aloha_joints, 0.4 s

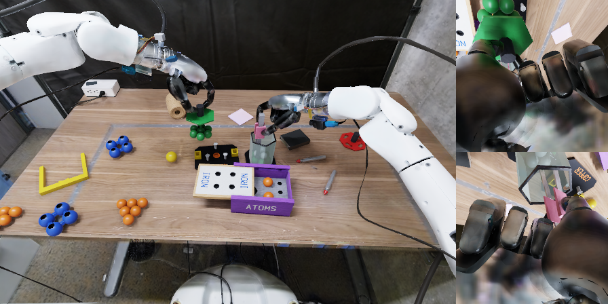R joints -39 -31 -16 -100 -30 11 48, 573 -68 154, -9 51 -85, -98 -21 -2, 22, tips -20 -144 239, -19 -177 240, -3 -138 146, 20 -138 142, 36 -148 131. L joints -11 59 71 -90 11 -30 -30, 562 109 235, -11 -13 -99, 77 -63 0, 17, tips -27 154 226, -29 180 227, -6 148 137, 11 154 131, 27 162 117. Camera 30 23 631, 68 1 -73, 1 -100 -1
[-0.199, 1.025, 1.243, -1.579, 0.193, -0.529, -0.531, 0.18, -0.027, 0.154, 0.226, -0.029, 0.180, 0.227, -0.006, 0.148, 0.137, 0.011, 0.154, 0.131, 0.027, 0.162, 0.117, -0.681, -0.536, -0.276, -1.738, -0.519, 0.201, 0.830, 0.23, -0.020, -0.144, 0.239, -0.019, -0.177, 0.240, -0.003, -0.138, 0.146, 0.020, -0.138, 0.142, 0.036, -0.148, 0.131]

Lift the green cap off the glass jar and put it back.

[-0.199, 1.025, 1.243, -1.579, 0.193, -0.529, -0.531, 0.02, -0.027, 0.153, 0.227, -0.029, 0.179, 0.227, -0.006, 0.148, 0.137, 0.011, 0.154, 0.130, 0.027, 0.162, 0.117, -0.667, -0.534, -0.272, -1.755, -0.514, 0.182, 0.855, 0.25, -0.020, -0.144, 0.239, -0.019, -0.177, 0.240, -0.003, -0.138, 0.146, 0.020, -0.138, 0.142, 0.036, -0.148, 0.131]
